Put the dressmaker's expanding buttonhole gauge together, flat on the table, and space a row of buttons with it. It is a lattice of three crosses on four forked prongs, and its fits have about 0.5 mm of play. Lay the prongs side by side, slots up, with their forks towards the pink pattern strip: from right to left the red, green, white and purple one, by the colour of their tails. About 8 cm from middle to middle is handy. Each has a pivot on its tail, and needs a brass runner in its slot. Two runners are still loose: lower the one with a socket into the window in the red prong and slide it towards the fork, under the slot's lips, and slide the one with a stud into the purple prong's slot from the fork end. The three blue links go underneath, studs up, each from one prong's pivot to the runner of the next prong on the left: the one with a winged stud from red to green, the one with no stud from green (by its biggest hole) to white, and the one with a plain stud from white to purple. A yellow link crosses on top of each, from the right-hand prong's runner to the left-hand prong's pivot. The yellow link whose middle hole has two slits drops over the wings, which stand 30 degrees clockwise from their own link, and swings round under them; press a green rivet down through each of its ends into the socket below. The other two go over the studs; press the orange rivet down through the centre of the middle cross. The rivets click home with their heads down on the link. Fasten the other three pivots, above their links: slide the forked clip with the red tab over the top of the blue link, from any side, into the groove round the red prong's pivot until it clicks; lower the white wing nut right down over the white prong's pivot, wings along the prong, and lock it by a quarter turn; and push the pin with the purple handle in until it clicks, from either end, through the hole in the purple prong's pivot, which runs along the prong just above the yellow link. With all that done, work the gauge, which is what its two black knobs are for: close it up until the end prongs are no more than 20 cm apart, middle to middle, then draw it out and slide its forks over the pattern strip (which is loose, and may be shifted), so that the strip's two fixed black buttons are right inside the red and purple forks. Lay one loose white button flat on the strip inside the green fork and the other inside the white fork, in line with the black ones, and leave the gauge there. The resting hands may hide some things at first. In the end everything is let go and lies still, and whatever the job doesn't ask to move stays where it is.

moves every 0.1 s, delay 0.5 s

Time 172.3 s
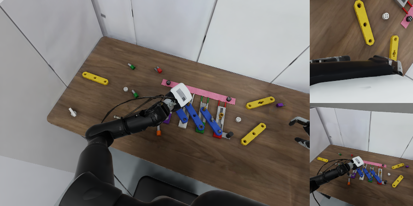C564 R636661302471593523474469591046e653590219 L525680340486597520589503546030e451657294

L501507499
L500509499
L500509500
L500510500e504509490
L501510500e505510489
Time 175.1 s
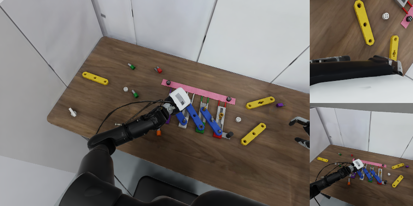C564 R636661302471593523474469591046e653590220 L525689340486597520589503546044e452662288

hold
R499501516498501497500 L500496500
R498501532495501495500 L501491500
R496511551494500493500 L498477501
R495520562495499491500 L495465503501501499500
R496529564494500490506 L471468513499500491500
R495531563493500491506 L448479521497499485500
R497530564493501490500 L426482528497496486496
R497530564493500490500e463533556 L421483526495495488500
R496517554494500492500e467526544 L423478525495495487500
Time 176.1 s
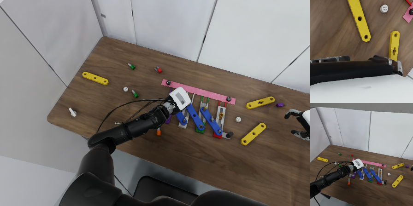C564 R636666313478596516473479594046e651592230 L525685339486597517588504546044e450661288

R497505544496501494500 L425476526496496487500
R500503524498500496500 L425477526496496487500
R501503511 L426478525496496487500
R500504503 L437487521497496490500
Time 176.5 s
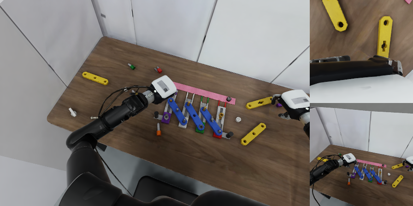C564 R637678336490599505472493596046e643601253 L511674345508599511589488545044e434653288

R500504501 L450495518498496492500e482474499
R498505500 L473501510498498496500e489482501
R498503500 L487505503
R498501500 L497501500
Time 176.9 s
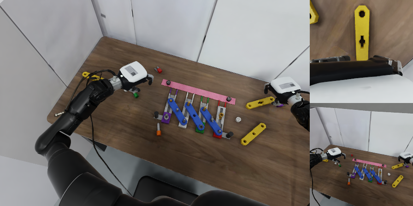C564 R636682350497600500472499596046e634608265 L487664354530595503583472548044e417641283

R498500501
hold
hold
hold
